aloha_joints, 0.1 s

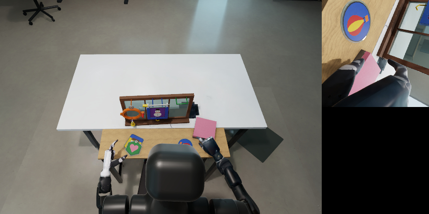R joints -6 -39 19 -10 -59 -10 -19, 417 -194 93, 68 48 -55, 37 42 83, 45, tips 3 84 170, 1 146 182, -12 97 120, -32 101 120, -51 103 118. L joints 16 18 15 -24 1 -13 -4, 320 265 152, 58 -81 -5, 72 48 50, 90, tips -15 89 159, -17 189 156, 5 116 106, 20 117 104, 41 119 104. Camera -81 41 1200, 56 1 -83, 3 -100 1
[0.282, 0.314, 0.266, -0.416, 0.022, -0.234, -0.072, 1.00, -0.015, 0.089, 0.159, -0.017, 0.189, 0.156, 0.005, 0.116, 0.106, 0.020, 0.117, 0.104, 0.041, 0.119, 0.104, -0.111, -0.680, 0.327, -0.174, -1.035, -0.167, -0.332, 0.50, 0.003, 0.084, 0.170, 0.001, 0.146, 0.182, -0.012, 0.097, 0.120, -0.032, 0.101, 0.120, -0.051, 0.103, 0.118]

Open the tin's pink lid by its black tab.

[0.282, 0.314, 0.266, -0.416, 0.022, -0.234, -0.072, 1.00, -0.015, 0.089, 0.159, -0.017, 0.189, 0.156, 0.005, 0.116, 0.106, 0.020, 0.117, 0.104, 0.041, 0.119, 0.104, -0.125, -0.718, 0.351, -0.190, -1.170, -0.147, -0.313, 0.38, 0.003, 0.085, 0.169, 0.001, 0.143, 0.182, -0.012, 0.097, 0.120, -0.032, 0.101, 0.120, -0.051, 0.103, 0.118]
